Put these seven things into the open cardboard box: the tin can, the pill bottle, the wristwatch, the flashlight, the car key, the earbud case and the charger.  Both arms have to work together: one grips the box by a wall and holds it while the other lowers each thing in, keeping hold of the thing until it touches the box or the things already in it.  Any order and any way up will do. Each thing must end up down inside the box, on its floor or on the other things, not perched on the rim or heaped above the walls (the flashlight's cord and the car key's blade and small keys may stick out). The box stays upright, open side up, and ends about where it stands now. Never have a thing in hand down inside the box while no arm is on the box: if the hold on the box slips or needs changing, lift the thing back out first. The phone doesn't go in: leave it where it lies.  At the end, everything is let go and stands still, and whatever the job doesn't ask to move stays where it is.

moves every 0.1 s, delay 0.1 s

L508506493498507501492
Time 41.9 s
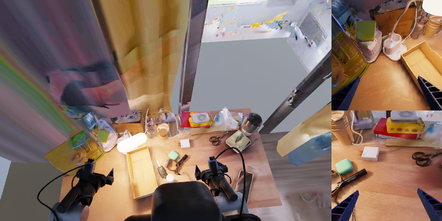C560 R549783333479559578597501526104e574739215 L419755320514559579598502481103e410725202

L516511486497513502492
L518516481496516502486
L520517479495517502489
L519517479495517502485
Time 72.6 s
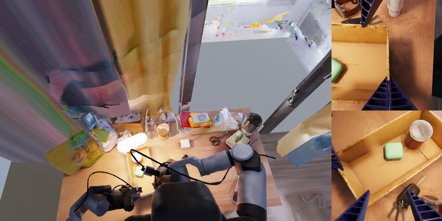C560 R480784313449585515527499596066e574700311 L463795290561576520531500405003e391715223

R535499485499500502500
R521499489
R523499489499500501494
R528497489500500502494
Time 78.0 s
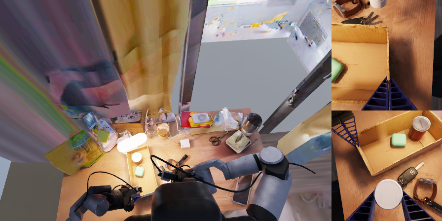C560 R495776307441580510516499599042e594691306 L463795290561576520531500405003e391715223

R470494510501494501500
R466493513502493501500
R477495510501495501500
R477498509501496501500
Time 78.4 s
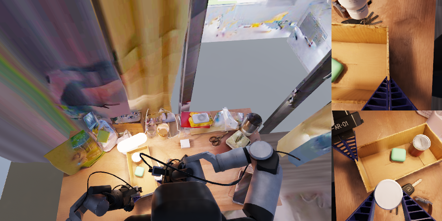C560 R484773311439579506508498600042e584689311 L463795290561576520531500405003e391715223

R471500510501494501500
R474499509501495501500
R480505511501496500500
R479510508500494500500
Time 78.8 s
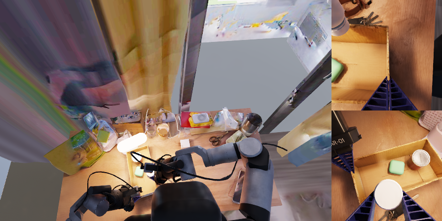C560 R474773315438578502501497600042e575688314 L463795290561576520531500405003e391715223

R483520512501494501500
R489528514501494501500
R494528521500495498500
R494520530499496497500
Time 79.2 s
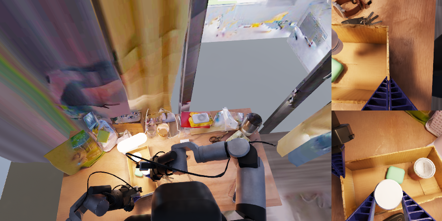C560 R467781319437578496490497599042e567691315 L463795290561576520531500405003e391715223

R494513531500498498500
R494510531499499498500
R493510531498498498500
R494510528499500498500
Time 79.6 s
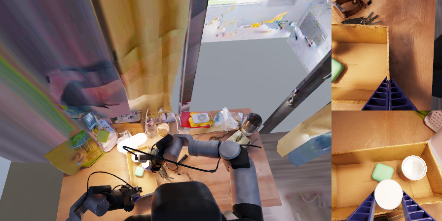C560 R466787331441580491483499599042e560697314 L463795290561576520531500405003e391715223

R497511520499500498500
R498512509
R499514506
R499514501
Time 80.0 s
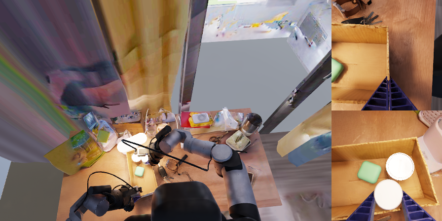C560 R465791338442581490482500598042e553702312 L463795290561576520531500405003e391715223

R499511500
R499507499
R500505499e500509496
R501505499500500500516e501508497
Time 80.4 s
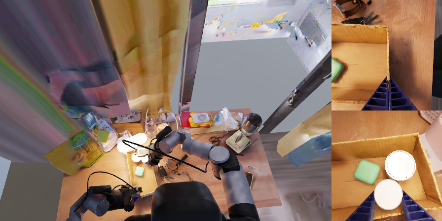C560 R464794338442581490483500598042e551705310 L463795290561576520531500405003e391715223

R501505499500501500516
R500502500500500500510
hold
hold
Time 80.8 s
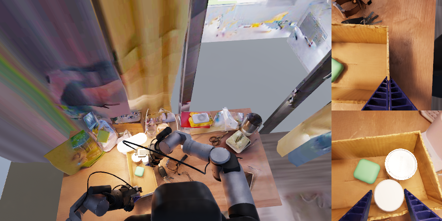C560 R464795338442581490483500599057e551707310 L463795290561576520531500405003e391715223

hold
R500490499501501501500
R501479500502502501500
R506482501504502501500
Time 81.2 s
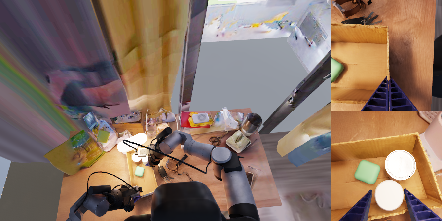C560 R464793338441581492485499599057e553705311 L463795290561576520531500405003e391715223

R509491499504502501500
R511497498503502500500
R508496499503502500500
R506497499
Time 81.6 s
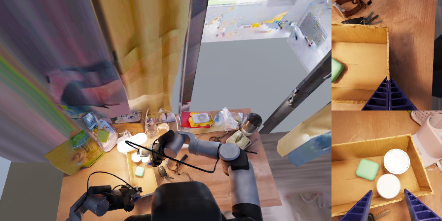C560 R468788339440580498489494599057e561700313 L463795290561576520531500405003e391715223

R506497499502501501500
R507497500
R507498499502501500500
R504498500
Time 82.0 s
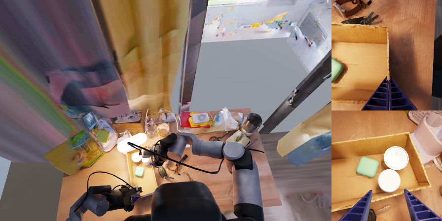C560 R470787338440580501491492599057e564698313 L463795290561576520531500405003e391715223

R502499500
hold
hold
hold
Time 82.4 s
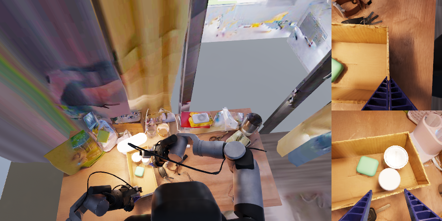C560 R471787338440580502492491599057e566697313 L463795290561576520531500405003e391715223

hold
R510498500500507499500
R518495500500514498500
R522497498500515497500
R524500500499516497500
R526504504498517496500
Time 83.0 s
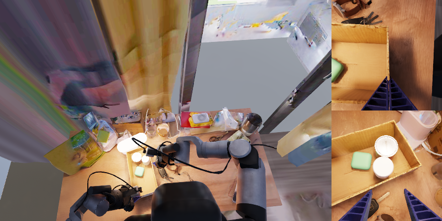C560 R478786340444582514513491599057e570693314 L463795290561576520531500405003e391715223

R524506507498518497500
R522505510498518498500
R522506511497518497500
R521505513497518497500
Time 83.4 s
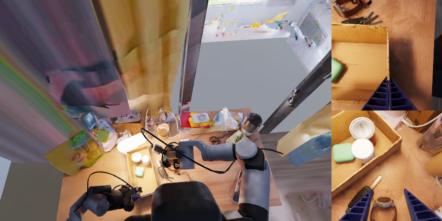C560 R489788343454585526539493592057e575694313 L463795290561576520531500405003e391715223

R520505514498518498500
R521505515498519498500
R522505515497519498500
R522504516497519498506
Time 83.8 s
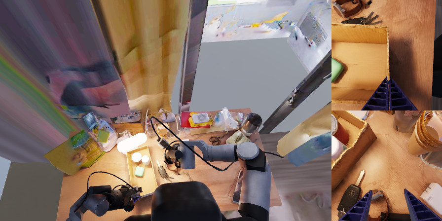C560 R498790349465588533563495578057e576696312 L463795290561576520531500405003e391715223

R522504516496519498506
R521505515496519498505
R521505515497519499500
R520505513496518499500
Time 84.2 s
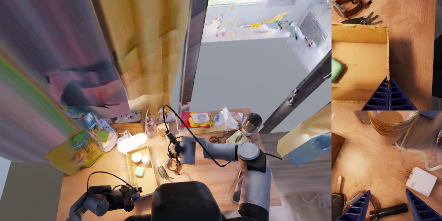C560 R508792355478590537582497557064e577697312 L463795290561576520531500405003e391715223

R521505514496519499500
R511503509498511500500
R509503506498509500500
R511503508497512500500
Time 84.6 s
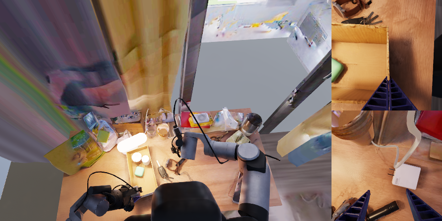C560 R516794360487592537592498538065e576698311 L463795290561576520531500405003e391715223

R513503509498511500500
R507502505499506500500
R506502503499506500500
R505502504499506501500
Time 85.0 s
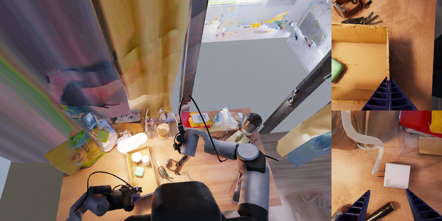C560 R520794362492593536597499526065e576698311 L463795290561576520531500405003e391715223

R505502503498505501500
R504502503499505500500
R504501504499505500500
R503501503499504500500
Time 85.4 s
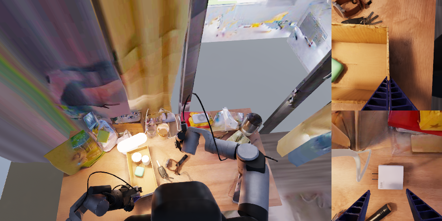C560 R523795364494594535598500518065e576699311 L463795290561576520531500405003e391715223

R505501504499505500500
R502501501499503501500
hold
hold
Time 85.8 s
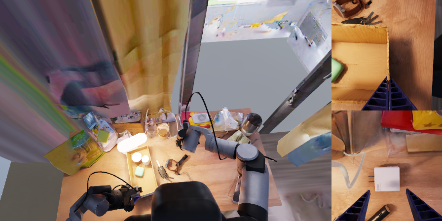C560 R525795365496594534599500513065e575699311 L463795290561576520531500405003e391715223

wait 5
R499508500
R499516500500498500500
R500520499
R502520499
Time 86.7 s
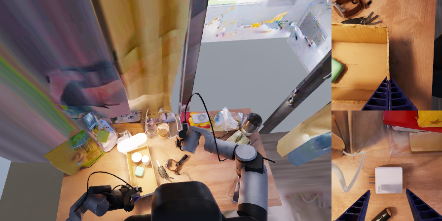C560 R524799365494594534599501514065e574701311 L463795290561576520531500405003e391715223

R501519499
R501519499
R501511500500500499460
R501504500500500499460
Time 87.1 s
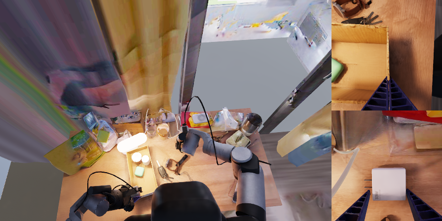C560 R524806365494594534599501515059e572705310 L463795290561576520531500405003e391715223

R500501500500500499460
R500501500500500499460
R500500500500500500460
R500490499
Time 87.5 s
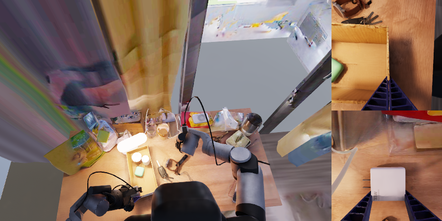C560 R524807365495594534599500514053e572705310 L463795290561576520531500405003e391715223

R500479499
R499469502
R498465502
R498478501
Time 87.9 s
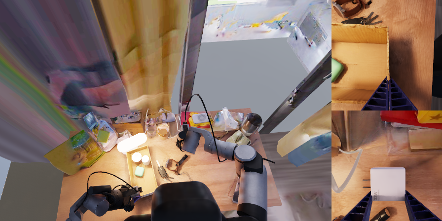C560 R525798364495594533599500514053e574701311 L463795290561576520531500405003e391715223

R497493501
hold
hold
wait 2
R491497491500493499507
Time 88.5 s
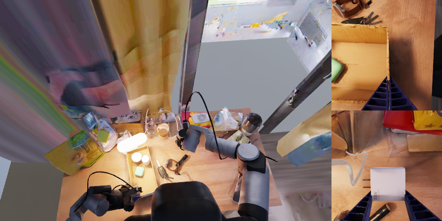C560 R524794365495594534599501514053e576699311 L463795290561576520531500405003e391715223

R482495483501486499500
R475492478501482500500
R475492477500482500500
R484494486500489501500
